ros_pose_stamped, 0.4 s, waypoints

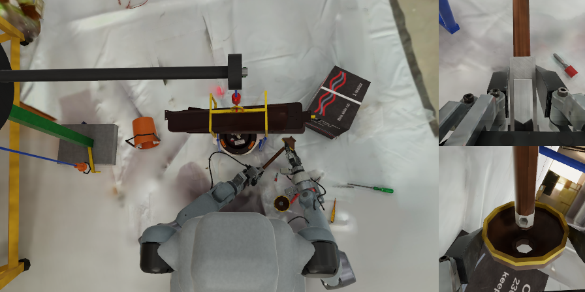R 416 -251 119, 94 25 -23, 8 48 87, 80. L 296 -121 64, 42 -62 -66, -75 -65 13, 23. Camera 127 -7 1591, 19 7 -98, 1 -100 -6
right_pose: {position: {x: 0.4160, y: -0.2514, z: 0.1189}, orientation: {x: 0.324, y: 0.714, z: 0.395, w: 0.479}}
right_gripper: {position: 0.0801}
left_pose: {position: {x: 0.2956, y: -0.1212, z: 0.0637}, orientation: {x: 0.841, y: -0.352, z: 0.344, w: 0.223}}
left_gripper: {position: 0.0229}

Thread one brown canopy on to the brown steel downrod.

right_pose: {position: {x: 0.3964, y: -0.2302, z: 0.1096}, orientation: {x: 0.325, y: 0.714, z: 0.396, w: 0.477}}
right_gripper: {position: 0.0388}
left_pose: {position: {x: 0.2957, y: -0.1210, z: 0.0637}, orientation: {x: 0.841, y: -0.352, z: 0.344, w: 0.223}}
left_gripper: {position: 0.0000}
